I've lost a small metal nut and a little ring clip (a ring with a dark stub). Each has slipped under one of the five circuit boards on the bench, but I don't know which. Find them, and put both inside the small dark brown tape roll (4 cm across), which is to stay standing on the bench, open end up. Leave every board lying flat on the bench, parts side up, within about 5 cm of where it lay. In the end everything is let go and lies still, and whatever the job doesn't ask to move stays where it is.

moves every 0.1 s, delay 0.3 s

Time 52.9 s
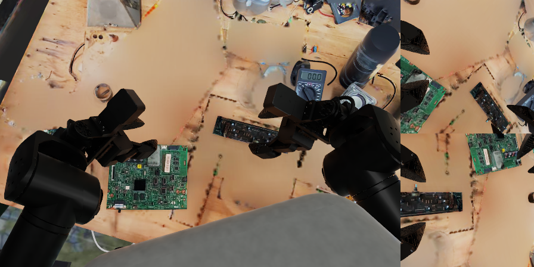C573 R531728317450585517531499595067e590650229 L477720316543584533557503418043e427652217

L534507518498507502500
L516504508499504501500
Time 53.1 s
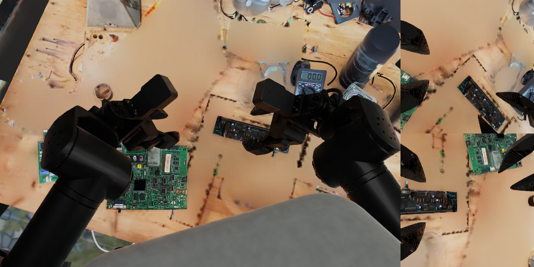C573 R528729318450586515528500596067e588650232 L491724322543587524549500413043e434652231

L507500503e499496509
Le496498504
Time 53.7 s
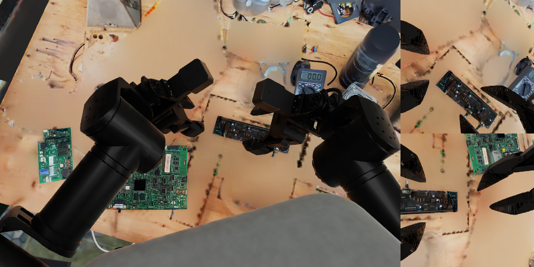C573 R529729318450586515528500596067e588650232 L500725326543588520543499410043e439650240

hold
R500506499
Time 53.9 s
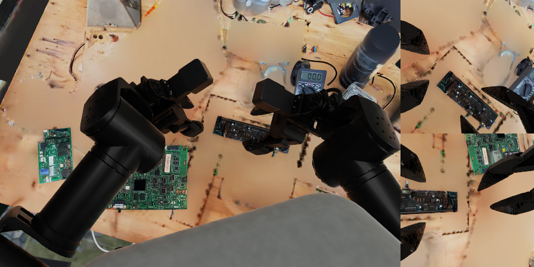C573 R528729318450586515528500596067e588650232 L500725326543588520543500410043e439650240

R501513499
R501516499
R501516499
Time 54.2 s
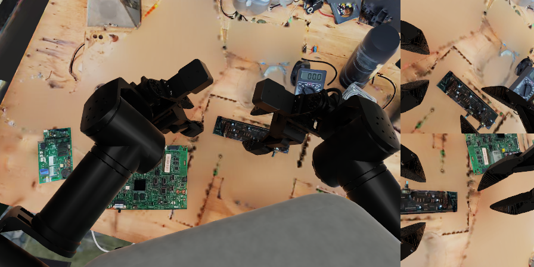C573 R528730318450586515528499596067e588650232 L500725326543588520543500410043e439650240

R500512499 Le494497504
R500509499 Le493496505
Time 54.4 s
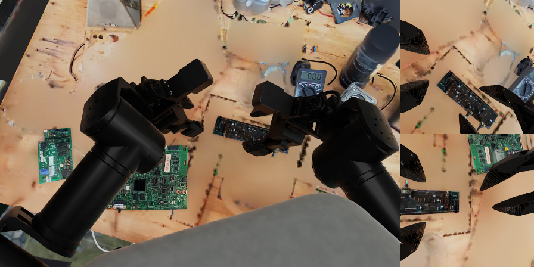C573 R529732318451586515528499596067e588650232 L500725326543588520543500410043e439650240

R499504500500501500460 L497499500
R500501501500501500460
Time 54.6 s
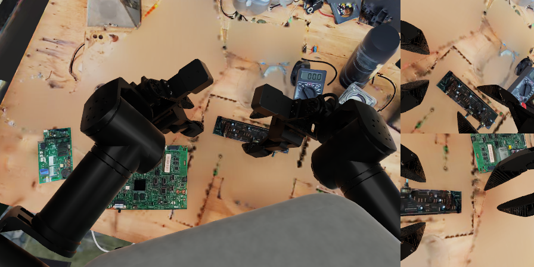C573 R529736318451586515528500596067e587650233 L501725326543588520543499410043e439649241

R500500500500500500460
R500499500500500500460
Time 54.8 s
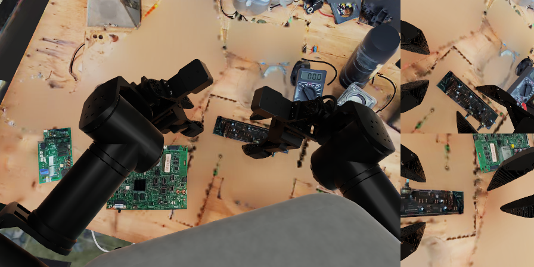C573 R529737318451586515528500596063e587650233 L500725326543588520543500410043e438649242

R500499500500500500460
R500500500500500500460
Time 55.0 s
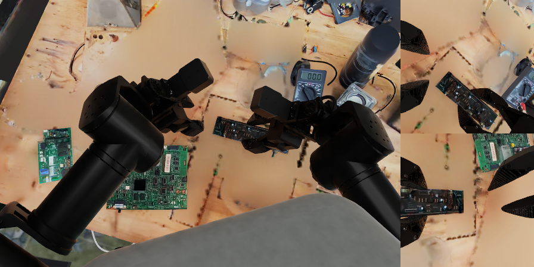C573 R529737318451586515528500596040e586650233 L500725326543588520543500410043e438649242

R500500500500500500460
R500490500
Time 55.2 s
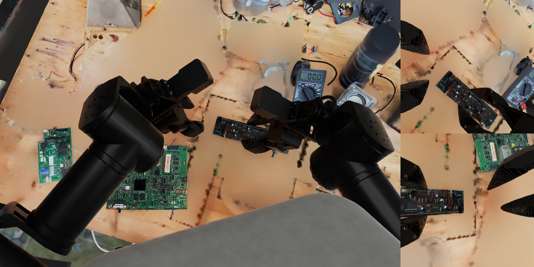C573 R529737318451586515528500596040e586650233 L500725326543588520543500410043e438649241

R500480499
R505481487
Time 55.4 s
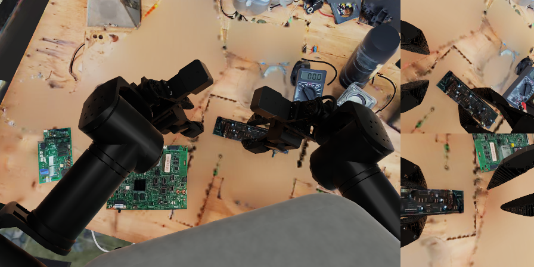C573 R529737318451586515528500596040e586650233 L500725326543588520543500410043e438649241

R510488474
R515498460
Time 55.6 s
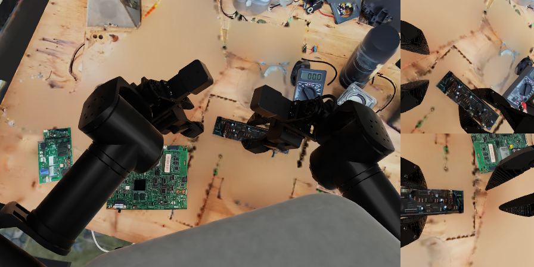C573 R528734317451586514528500596040e587650232 L500725326543588520543500410043e438649241

R516500456 Le495497505
R522501456500500501490 L515502497e504498506
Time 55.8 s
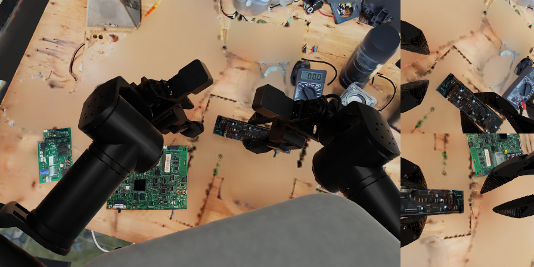C573 R529730315451586515528499596040e589650229 L500725326543588520543500410043e438649242

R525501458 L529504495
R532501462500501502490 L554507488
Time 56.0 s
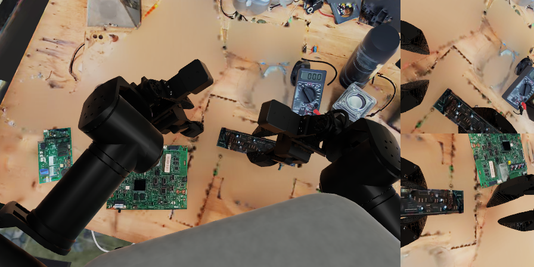C573 R532730304451586515528499596040e594649219 L501725326543588520543499410043e437648242

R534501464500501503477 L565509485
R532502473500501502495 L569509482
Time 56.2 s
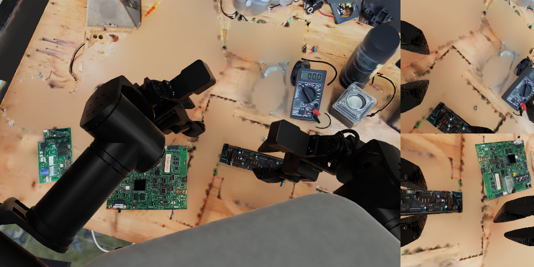C573 R537730296450585515528499596023e598647211 L505726325542588521543500410043e440649243

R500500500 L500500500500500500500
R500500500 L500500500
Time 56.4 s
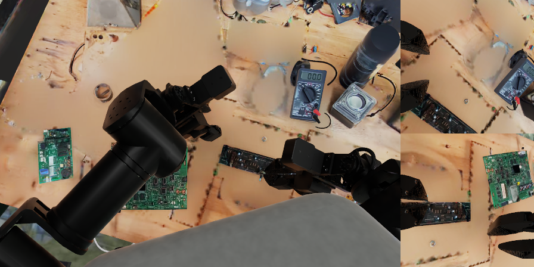C573 R540730291448584516528499596002e602645206 L513727323542588521544501410043e445649243

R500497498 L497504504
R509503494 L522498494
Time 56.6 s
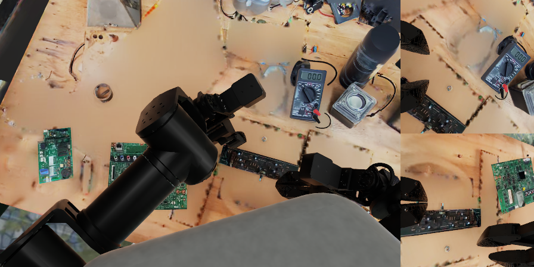C573 R545731287448584515529500596000e604642202 L525727320544587519541499409043e451649243

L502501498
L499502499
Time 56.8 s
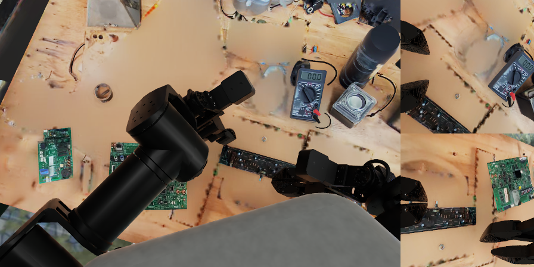C573 R544730287446583516528500596000e604643202 L520728322541589522544502410043e451649243

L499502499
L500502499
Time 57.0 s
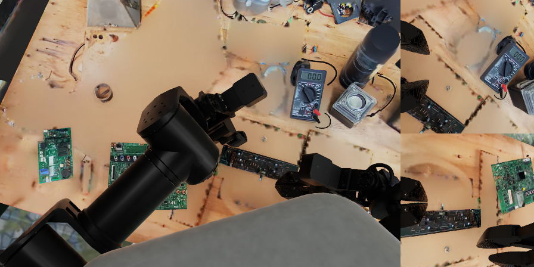C573 R545730286447583516528500596000e605642201 L524727321542588521543501410043e453649243

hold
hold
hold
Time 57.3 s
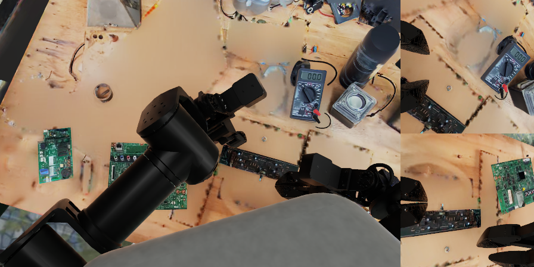C573 R545730286447583516528500596000e605642201 L524728321542588521543501410043e453649243

hold
L510501497500498500486
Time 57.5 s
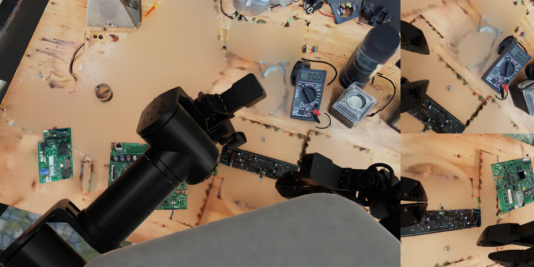C573 R545730286447583516528500596000e605642201 L524728321542588521543501410043e453649243

L520503494499497501486
L536504488498495500489
L542506487497493501495
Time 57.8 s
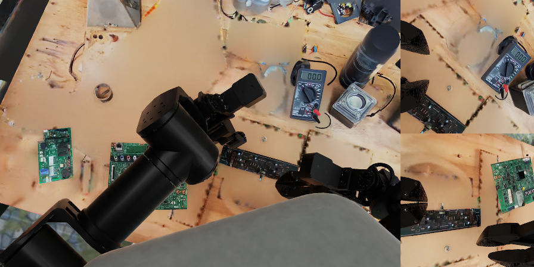C573 R545730286447583516528500596000e605642201 L524728321542588522544501410041e454649243

L531503492499496502500
L519501498500498503500
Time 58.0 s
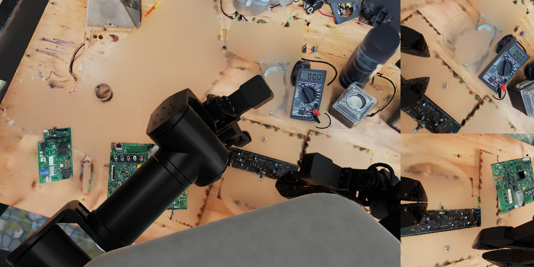C573 R545730286447583516528500596000e605642201 L531730319541589522549500413031e457648245

L509501498
L501500502
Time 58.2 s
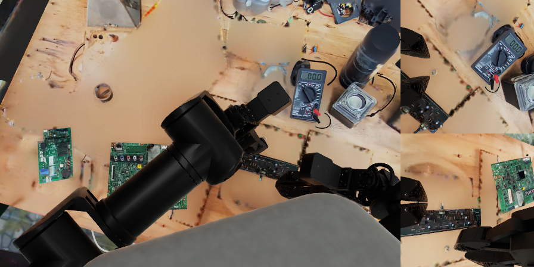C573 R545730286447583516528500596000e605642201 L538730316539589523552499415029e458645250

hold
hold
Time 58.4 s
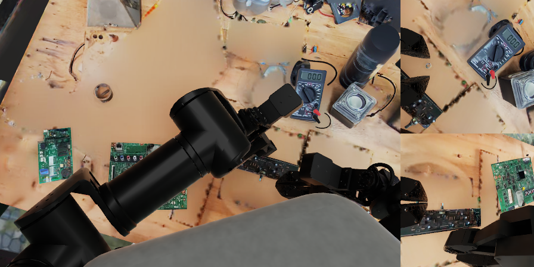C573 R545730286447583516528500596000e605642201 L540730316538590523553499415029e459643253

hold
hold
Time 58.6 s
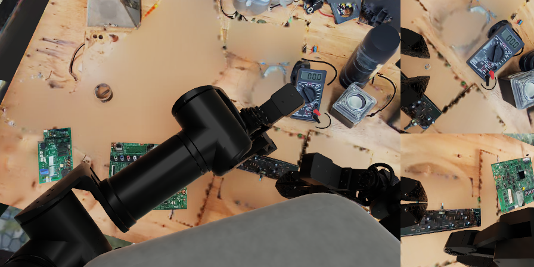C573 R545730286447583516528500596000e605642201 L540731316538590523552499415029e459643254

L501507500502503497500
L501514501504506495500
L494520498502505497500
L495520496
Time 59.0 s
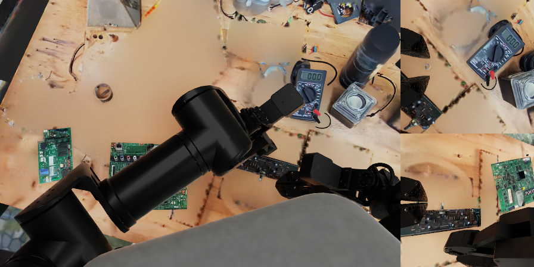C573 R545730286447583516528500596000e605642201 L542730316541588523551499414029e458643254

L498512498
L501508497e498497505
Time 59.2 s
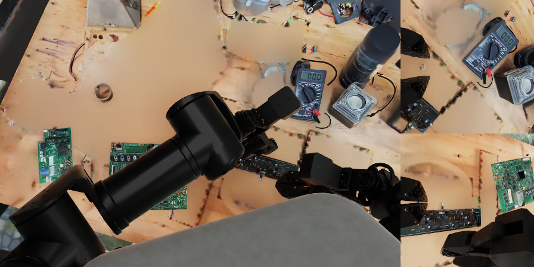C573 R545730286447583516528500596000e605642201 L540734317544587524548500412029e456643253

L502503498500501500471e497497505
L497501501501501501471
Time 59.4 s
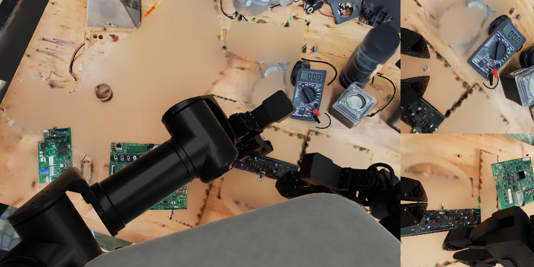C573 R545730286447583516528500596000e605642201 L540736317544587524547500412029e456643253

L498501501500500500480
L499501499500500500491
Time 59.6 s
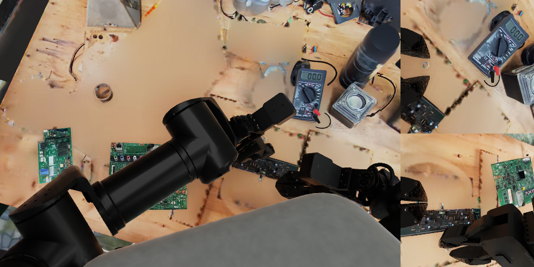C573 R545730286447583516528500596000e605642201 L541737316544587523547499412021e456643254

L500501499500500500491
L500500499500500500491
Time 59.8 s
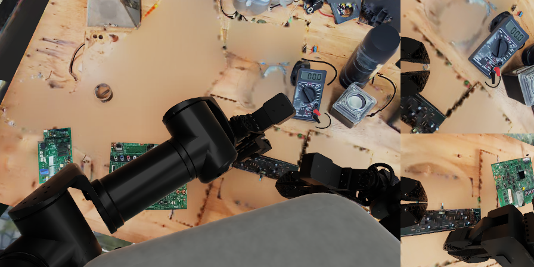C573 R545730286447583516528500596000e605642201 L540737316544587523547500412011e456643254

hold
hold
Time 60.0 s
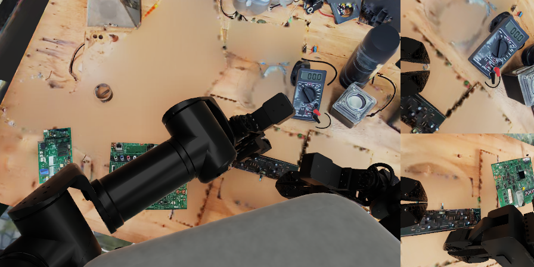C573 R545730286447583516528500596000e605642201 L540737316544587523547500412011e456643254

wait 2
L497484501
L495468501
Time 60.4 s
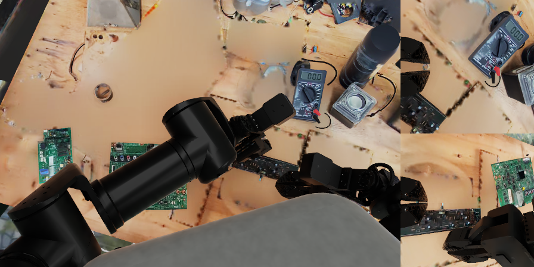C573 R545730286447583516528500596000e605642201 L540737316544587523547500412011e455643254

L483466508
L469473513500500500491
L445488517499500503491
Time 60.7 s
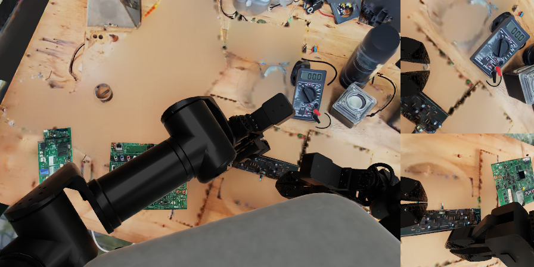C573 R545730286447583516528500596000e605642201 L539733315543587522547499412011e452643255

L436494520499500503491
L429500522499499503491
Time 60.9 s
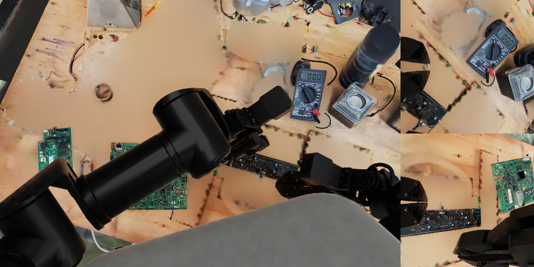C573 R545730286447583516528500596000e605642201 L535728316544587522547499411011e448642255

L430501520499499503491
R491500509500499499540 L431500519499500503491
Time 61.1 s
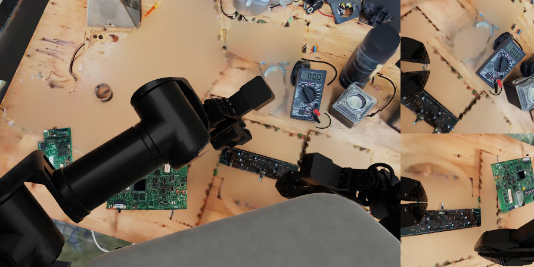C573 R545730286447583516528500596000e605642201 L521726321542588521546499411011e438640257

R483499517500499498540 L431500519499500503491
R472497525500499499540 L429501521499500504491
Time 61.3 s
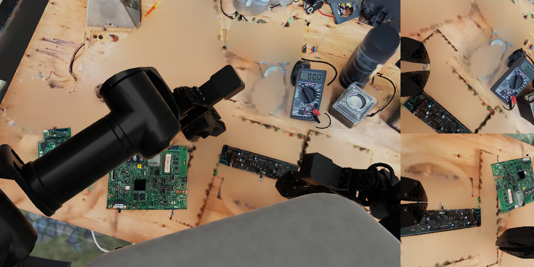C573 R545730286447583516528500596000e605642201 L510727324540589521547499412011e432638258

R469497527499500498540 L427502520499500504491
R473497525499500498530 L428501520499499504491e481488498
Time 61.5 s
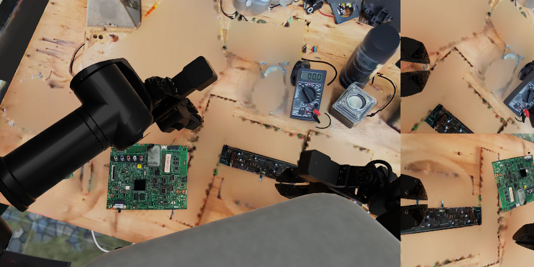C573 R544730289448584516528500596015e603643203 L497727328539590519547499412011e425634258

R476496520500499499519 L427502519498499504491e485490499
R488499510500499500507 L433501518498499503491
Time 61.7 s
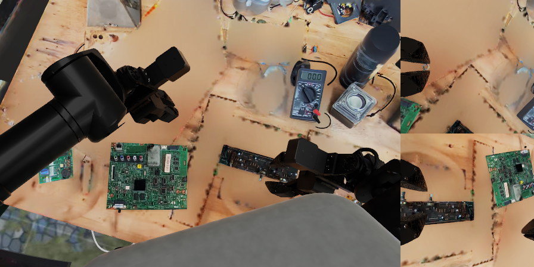C573 R539730294450585515528500596041e600646208 L484727332537591518546499411010e419631258

R494499502 L432500519499499503491
R499501498 L446500515499499503491
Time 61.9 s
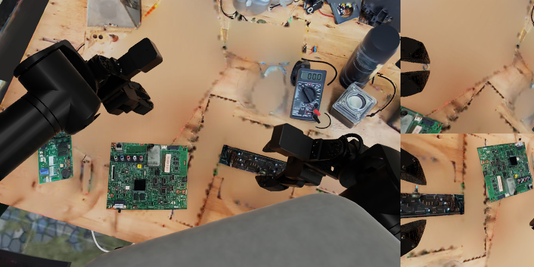C573 R534729300451586515528500596064e596648214 L466728337534592517546499411010e415628259

R499501498 L458501511499499503491
R499501498 L482500506
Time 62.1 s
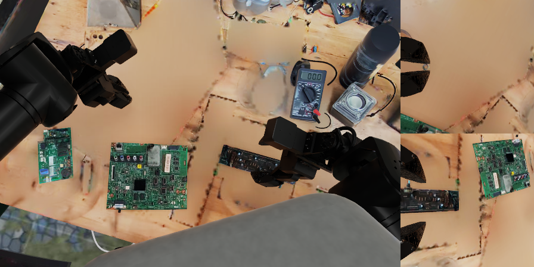C573 R533729301450586515528500596065e595649216 L453728341533593516546499411010e413626259

R499500498 L495499503
L503499501
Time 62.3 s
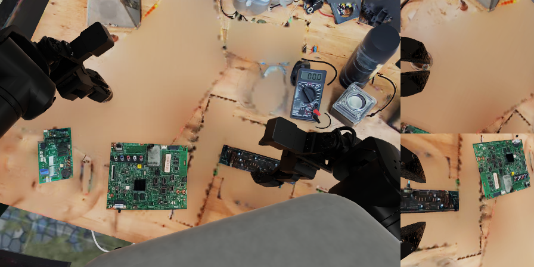C573 R533729301450586515528500596065e595649216 L444729344530594516547500412010e413624260

L503498501
L503498501
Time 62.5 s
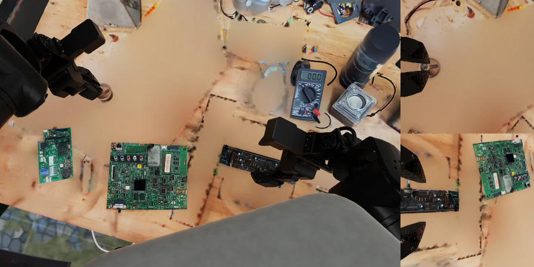C573 R533729301450586514528500596065e595649216 L442729344530594516547500412010e413624261

L503499501
hold
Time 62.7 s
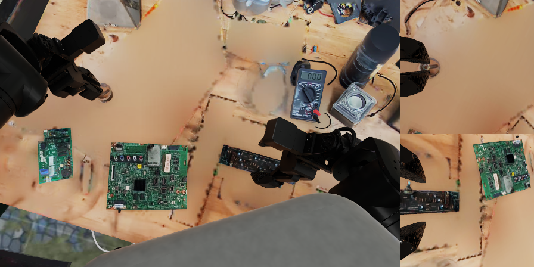C573 R533729300450586514528500596065e595649216 L442729344530594516547500412010e413624261

hold
hold
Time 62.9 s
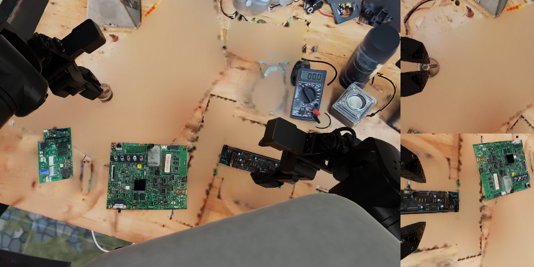C573 R533729300450586514528500596065e595649216 L443728344530594516547500412010e413624261

hold
R500507500 L500505500
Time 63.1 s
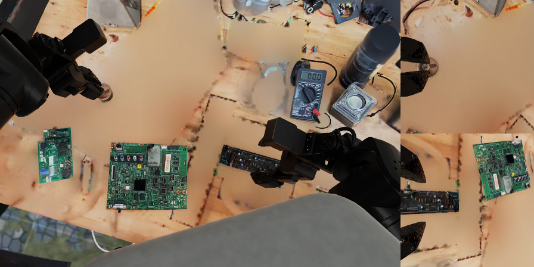C573 R533729300450586514528500596065e595649216 L443728344530594516547500412010e413624261

R499514500 L500511499
R499518500 L500512498
R498517500 L499512498
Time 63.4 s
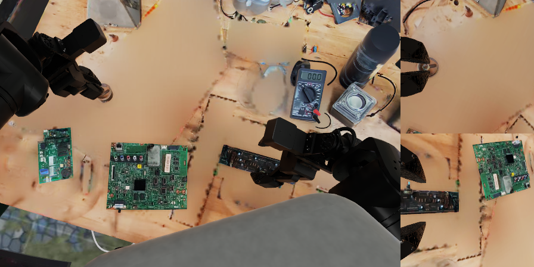C573 R533729300450586514528500596065e595649216 L443729344530594516547500412010e413624261

R499514500 L499507499
R499510500 L499504498
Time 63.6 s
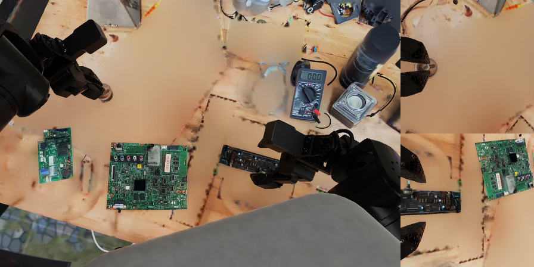C573 R533733300450586514528500596065e594649216 L443730345530594516547500412010e414625261

R500505501500500500460 L500502499500500500514
R500501501500500500460 L499502499500500500507
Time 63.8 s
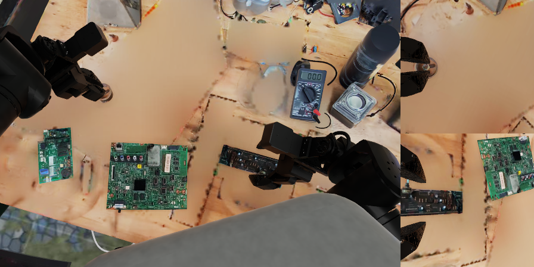C573 R532736300450586514528500596065e593650217 L443732344530594516547500412010e416625262

R499500501500500500460 L499501499500500500505
R499500501500500500460
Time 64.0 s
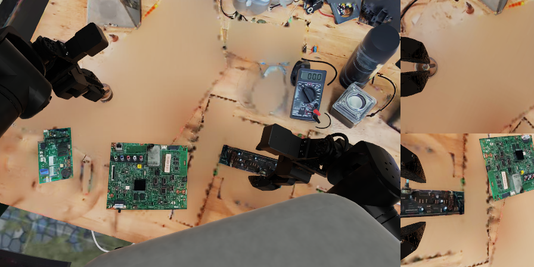C573 R532737300450586514528500596062e593650217 L443732344530594516547500412011e416625262

R499500501501500500460
R500500501501500500460
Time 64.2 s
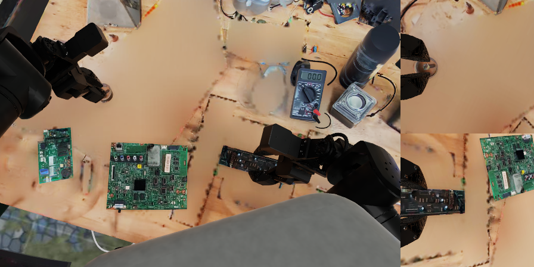C573 R532738300450586514528500596040e593650217 L443732344531594516547500412017e416625262

R498497508 L499494500
R496495516 L500488500
